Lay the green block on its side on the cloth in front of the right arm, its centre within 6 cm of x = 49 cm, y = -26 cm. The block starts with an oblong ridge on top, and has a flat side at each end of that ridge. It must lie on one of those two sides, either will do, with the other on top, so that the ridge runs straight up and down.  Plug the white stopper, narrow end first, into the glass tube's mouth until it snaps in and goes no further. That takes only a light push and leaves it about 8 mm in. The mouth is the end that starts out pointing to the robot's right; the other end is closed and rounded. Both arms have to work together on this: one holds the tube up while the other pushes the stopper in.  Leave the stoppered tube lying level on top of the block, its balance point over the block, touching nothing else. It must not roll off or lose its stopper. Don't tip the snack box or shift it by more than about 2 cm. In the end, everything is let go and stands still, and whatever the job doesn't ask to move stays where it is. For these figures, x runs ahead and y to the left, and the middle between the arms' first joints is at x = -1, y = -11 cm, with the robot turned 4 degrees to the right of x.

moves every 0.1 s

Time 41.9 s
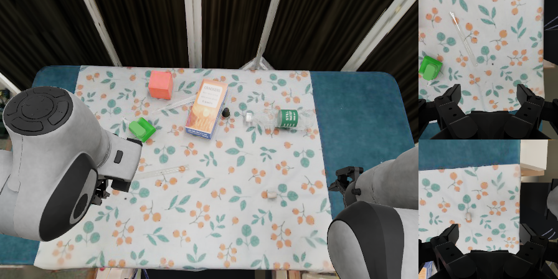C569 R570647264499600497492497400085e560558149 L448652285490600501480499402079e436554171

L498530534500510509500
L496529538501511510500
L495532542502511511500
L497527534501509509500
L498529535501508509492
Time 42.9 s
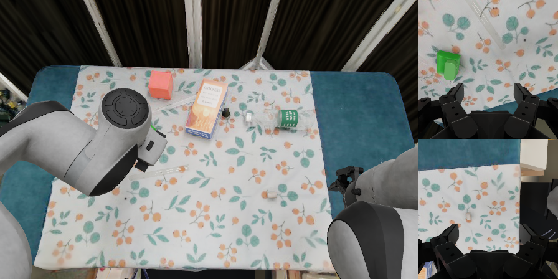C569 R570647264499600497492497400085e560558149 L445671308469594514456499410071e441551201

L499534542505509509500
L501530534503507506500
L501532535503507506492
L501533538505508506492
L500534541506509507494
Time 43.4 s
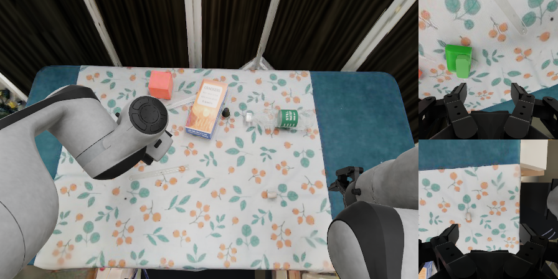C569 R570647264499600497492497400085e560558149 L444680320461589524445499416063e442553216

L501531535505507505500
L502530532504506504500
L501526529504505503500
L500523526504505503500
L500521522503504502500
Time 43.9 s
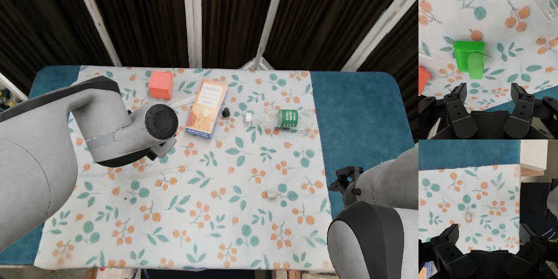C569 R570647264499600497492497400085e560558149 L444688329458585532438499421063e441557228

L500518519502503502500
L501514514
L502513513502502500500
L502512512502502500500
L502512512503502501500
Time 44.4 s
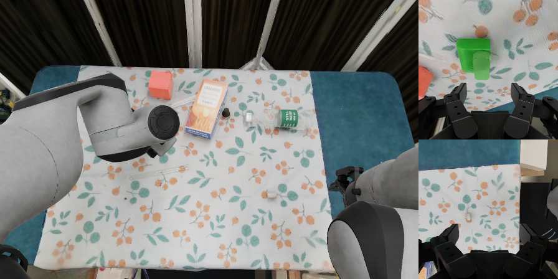C569 R570647264499600497492497400085e560558149 L444690333457583535436499423063e441559233

L502513512502502501500
L502513511
L502512509
L502510507
L502508506
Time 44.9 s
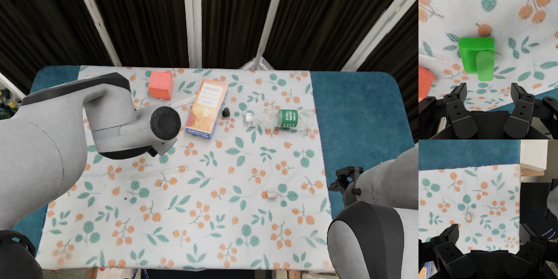C569 R570647264499600497492497400085e560558149 L444692335456582536435499424063e441561236

L502507505
L502506504
L501506504
L501506503
L501506503
L502506503
L502506503
L502506503
L502506503
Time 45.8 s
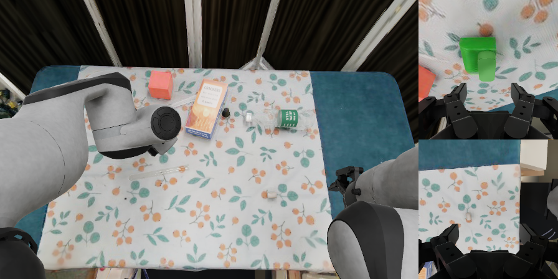C569 R570647264499600497492497400085e560558149 L444693336456582537435499424063e441561236

L501505502
L500503502
hold
hold
hold
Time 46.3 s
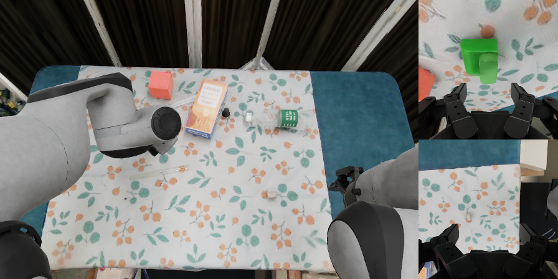C569 R570647264499600497492497400085e560558149 L444694337457582537435499424063e442562238

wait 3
L500502500
L499505500501501500500
L499507500
L499509500500500500495
L499511499500500500495
L500509500
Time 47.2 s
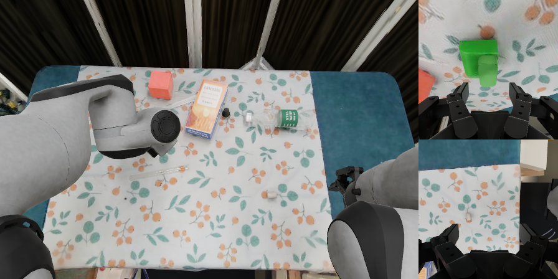C569 R570647264499600497492497400085e560558149 L444696336457582538434500425058e441563239

L500510501
L500510502
L500509502
L501509502500500500491
L501510501500500500491
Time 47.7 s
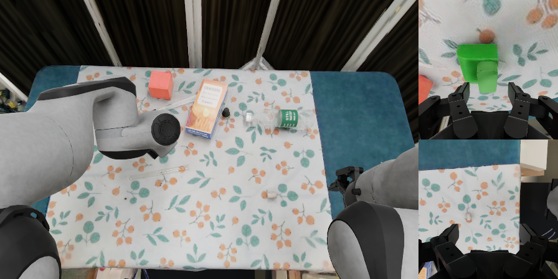C569 R570647264499600497492497400085e560558149 L444699336457582538434500425052e442564241

L501509501500500500494
L501508501
L501507502
L501505502
L500503502
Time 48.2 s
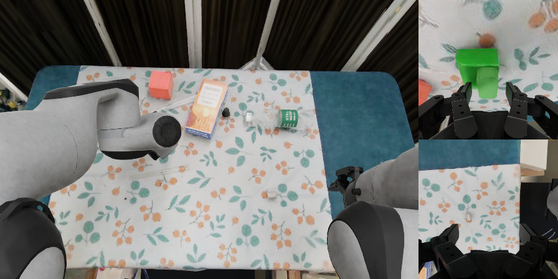C569 R570647264499600497492497400085e560558149 L444702336457582538434500425049e442565243

L500502502
hold
hold
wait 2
L501501500500500500460
L501501500500500500460
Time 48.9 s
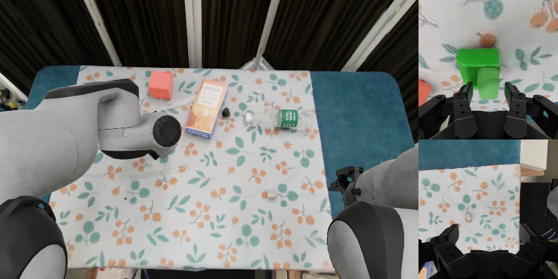C569 R570647264499600497492497400085e560558149 L444702337457582538434500425042e442565243

L500500500500500500460
L500500500500500500463
L499501499499499500472
L500501498499499500476
L500501498499499500476
L500501498499499500476
L500501498
L500501498
L500501498
L500501498
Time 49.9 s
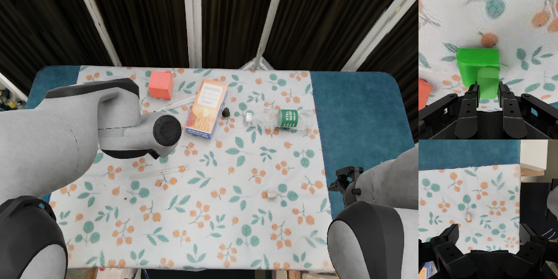C569 R570647264499600497492497400085e560558149 L444702337457582538434501425024e442565243

L500489496498499498490
L501478495496498497490
L512467489492496491490
L524457485489495487490
L534458481488494484490
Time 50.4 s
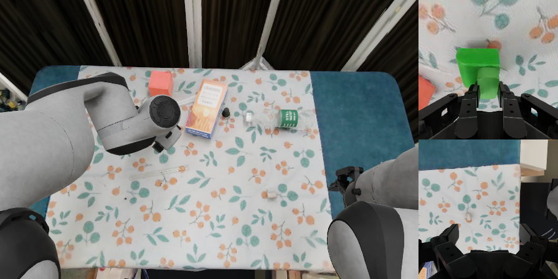C569 R570647264499600497492497400085e560558149 L450697336464590527441501419024e442563240

L537463478488494483490
L525475478491496489490
L525481476491496489490
L527484475489495487490
L520486479491496490490
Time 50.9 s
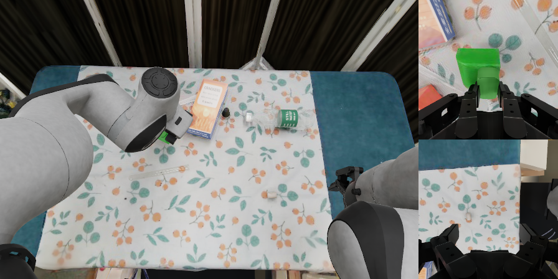C569 R570647264499600497492497400085e560558149 L464690330482598512450502414024e442560234

L523484480491496489490
L528482481491494486490
L523483484492496489490
L526483484492496488490
L530484483492495485490
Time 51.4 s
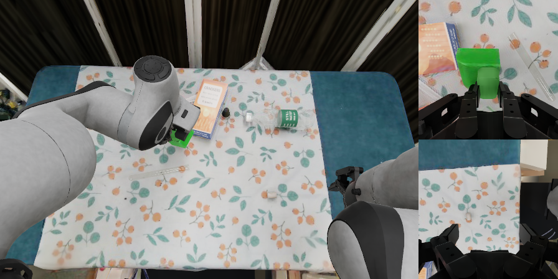C569 R570647264499600497492497400085e560558149 L476688325500600501459501409024e442559233

L524486485494496488490
L527488485494496487490
L531490484493495485490
L524491486494497487490
L528494486494497486490
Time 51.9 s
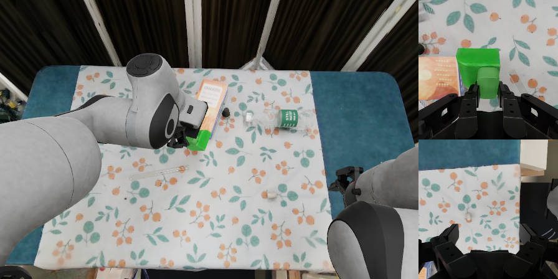C569 R570647264499600497492497400085e560558149 L489686321520598494468501405024e442559233

L532497486494495484490
L527499488495497486490
L530503488495496485490
L534506488496495483490
L529506490497496485490
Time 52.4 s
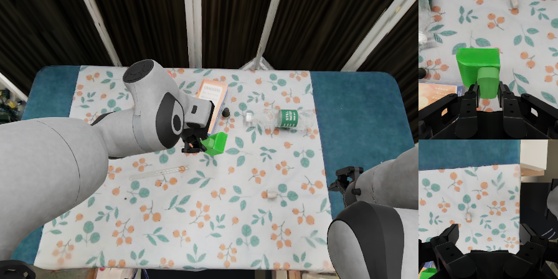C569 R570647264499600497492497400085e560558149 L502686316540591489477499403024e442560235

L531510492498496485490
L534513493499495483490
L530512494500495485490
L532515493500495484490
L534516494500494483490
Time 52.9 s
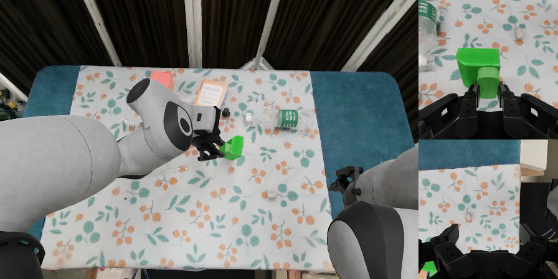C569 R570647264499600497492497400085e560558149 L515691313559580490486498401024e441564241

L530514495501495485490
L533515495501495484490
L536515495502494483490
L533513497502495485490
L529515499502495486490
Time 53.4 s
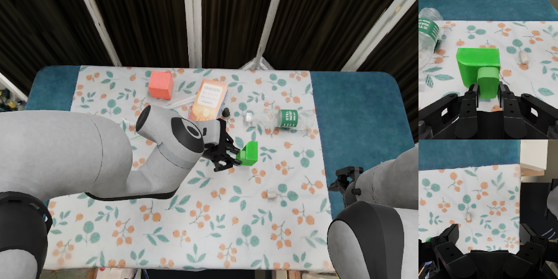C569 R570647264499600497492497400085e560558149 L528697309574567494494497400024e437571250

L524515503503496488490
L521514505503497489490
L516511505504498492490
L510510506504499494490
L506508506504500496490
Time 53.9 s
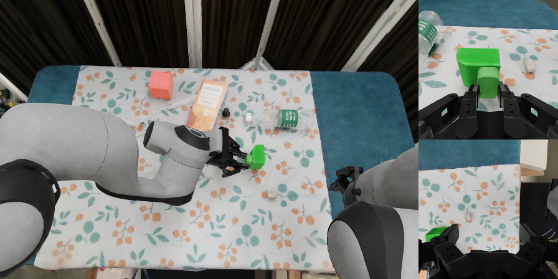C569 R570647264499600497492497400085e560558149 L534704308581559497498497400024e434580259

L503506506504500498490
L502503506504500499490
L501502506504500499490
L501503505504501499490
L501503504504501499490
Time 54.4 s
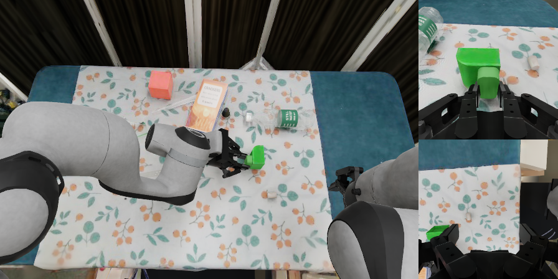C569 R570647264499600497492497400085e560558149 L535707309581558497499497400024e433583261

L500503504504501499490
L500503504504501500490
L500501505504501500490
L499500504503500500490
L499500504503500500490
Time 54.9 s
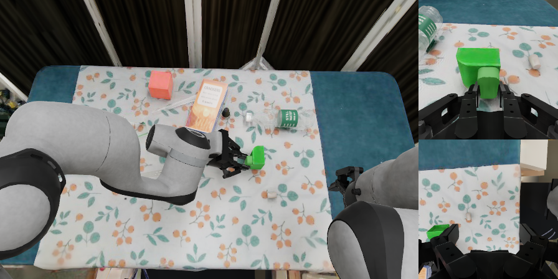C569 R570647264499600497492497400085e560558149 L535708309582557497499497400024e433584262

L499500504503500500490
L499500504503501500490
L499500504503501500490
L499500503503501500490
L499500503503501500490
L499500503503501500490
L499500503503501500490
L499500503503501500490
L498500503503501500490
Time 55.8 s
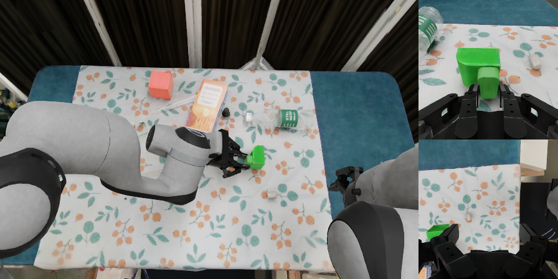C569 R570647264499600497492497400085e560558149 L535708309582557498498498400024e433585262

L498500502
L498500502
L498500501
L498500501
L499500501500500500525
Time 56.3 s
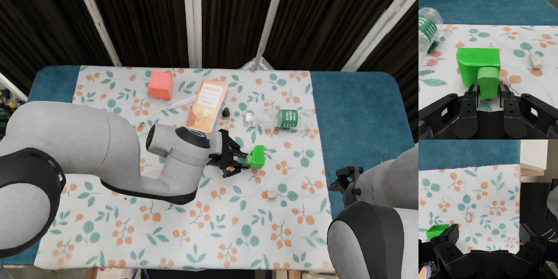C569 R570647264499600497492497400085e560558149 L535708310582557498498499400024e432585262

L499500500499500500525
L499500500499500500525
L499500500500500500518
R498507503500499501500 L499499500500500500510
R496514506 L499498500
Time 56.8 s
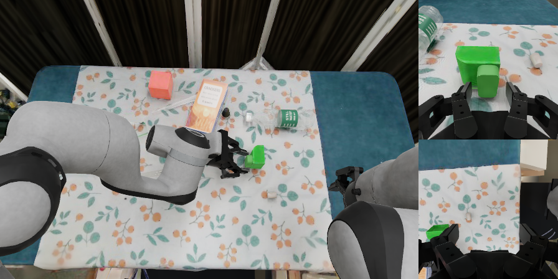C569 R570647265499600497492497400085e560558150 L535709309582557498498498400049e432585263

R492527513501498503500 L491490501
R487540517501497505500 L483483501
R487538515500497505500 L483482500
R487537514499497505500 L473476496500500503500
R488534514500497506500 L465473490500501505500
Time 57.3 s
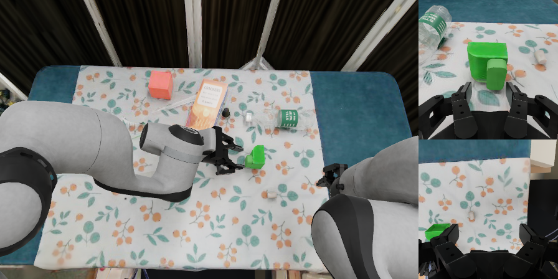C569 R568657269496600498494497400085e561555157 L530707313582558501501500400049e430583261

R487534515501496506500 L457469485499501507500
R490527511501497505500 L465473484498501506500
R489529511500497505500 L461479481497500510500
R488531513501497506500 L457486478497499514500
R487534514501497506500 L453490477496498517500
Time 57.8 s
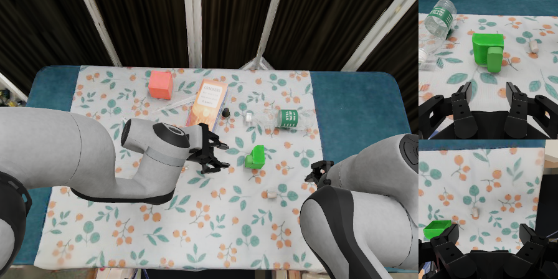C569 R565666274492600499496499400085e563552167 L517702312576565503503500400049e430574252

R487537515500497506500 L447493478497497519500
R488539515500496506500 L443494480497496521500
R488539516500496505500 L445495481497495521500
R489539516500497505495 L445495481497495522500
R489540516500497505495 L445495481497495522500
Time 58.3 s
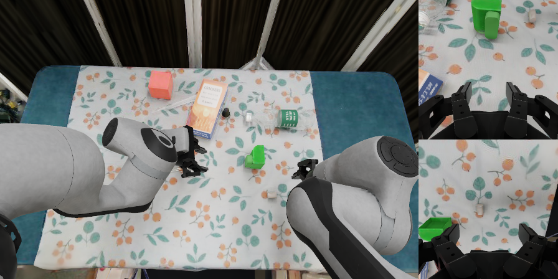C569 R561678278486599499500499400081e564551180 L499703309561579504508499400049e434565242

R490538515500497505500 L447495482497494521500
R492539515500497505489 L447494482497494521500
R493539515500497504489 L447494482497494521500
R495537514500497503492 L451493483498494520500
R496530512500498502500 L462492485498495515500
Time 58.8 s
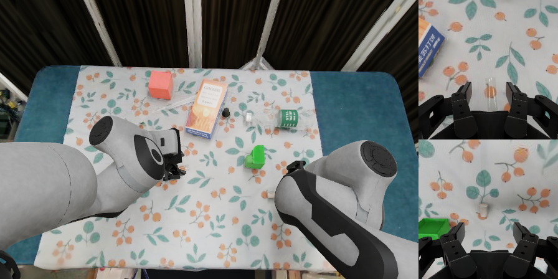C569 R558690281482598499502499400069e564551194 L482704306541591505513499401049e438560235

R497526510500498502487 L468492485499495513500
R498523509501498502487 L472493486499496512500
R499520508501499502491 L473494487499496511500
R499519507 L476493488498496510500
R499516507 L479493489499496509500
